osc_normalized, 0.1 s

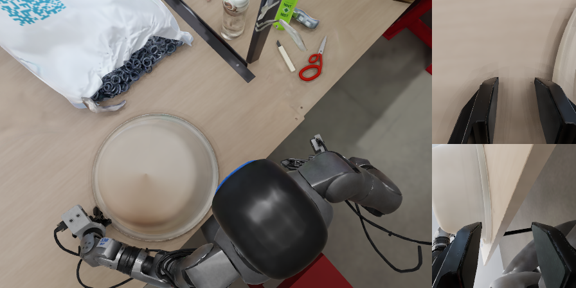R 40 -163 22, 72 65 -25, -19 -16 -97, 38. L 282 348 11, 63 -3 -77, -6 -100 0, 29. Camera 101 42 923, 12 -10 -99, -63 -77 0

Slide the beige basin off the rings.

[0.000, 0.000, 0.000, 0.000, 0.000, 0.000, 0.04, -0.014, -0.090, 0.000, -0.002, 0.003, -0.023, 0.26]
